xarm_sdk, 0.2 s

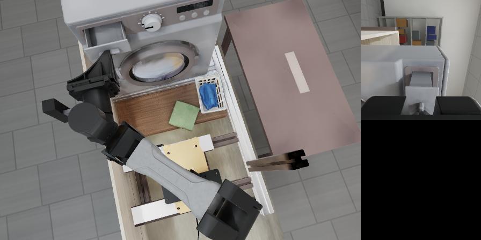R 354 124 426, 100 -1 -3, 3 1 100, 6. Camera 45 29 933, 22 -6 -97, -25 -97 0
arm.set_servo_cartesian([354.0, 123.9, 425.6, 91.6, 0.5, 89.5])
arm.set_gripper_position(65)

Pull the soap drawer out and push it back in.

arm.set_servo_cartesian([344.1, 122.1, 428.5, 90.9, 0.6, 90.2])
arm.set_gripper_position(0)
